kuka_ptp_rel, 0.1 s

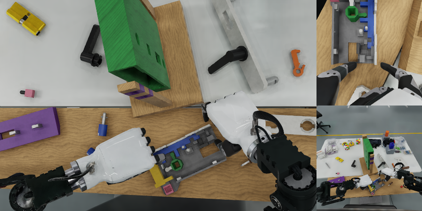R joints 36 -30 13 84 -99 1 -7, 327 -98 44, -22 37 -90, 84 53 1, 40, tips -3 105 205, -4 166 212, -13 120 143, -34 125 144, -52 130 146. L joints -28 26 -12 -101 135 -7 14, 241 13 61, -10 -28 -95, 56 -81 18, 17, tips 11 116 205, 12 155 209, 20 119 144, 41 125 145, 59 131 146. Camera 317 -162 859, 6 22 -97, 12 -97 -21

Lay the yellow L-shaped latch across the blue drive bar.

R: GRIP(47.7)
L: PTP_REL {A1 -1.21, A2 -0.03, A3 1.87, A4 0.61, A5 -0.69, A6 1.33, A7 0.75}
L: GRIP(0.0)
